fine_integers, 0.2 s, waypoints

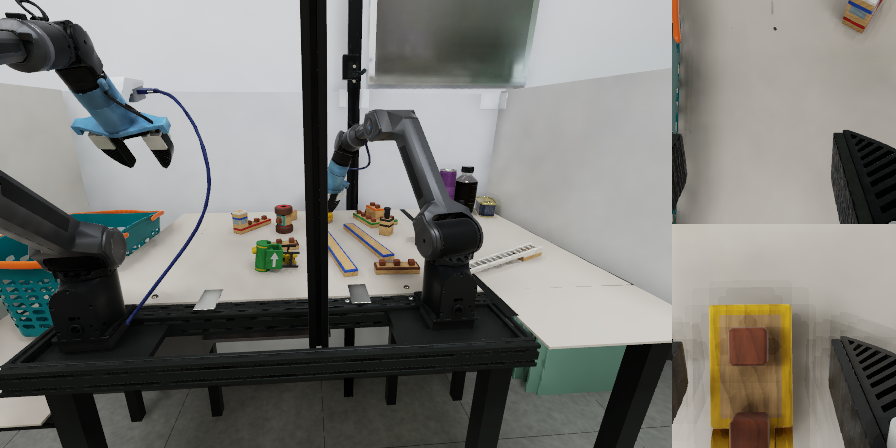R 526 -97 28, 29 30 -91, 73 -69 0, 59. L 218 272 235, 66 -7 -75, -9 -100 1, 59. Camera -494 -54 318, 95 -8 -31, -9 -100 0
52584,-9744,2822,-26754,-11564,-5890,5918,21803,27171,23476,28943,-1316,11004,5930

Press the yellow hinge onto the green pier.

52315,-9801,1928,-26805,-11534,-5706,5988,21831,27154,23460,28936,-1328,11005,6026
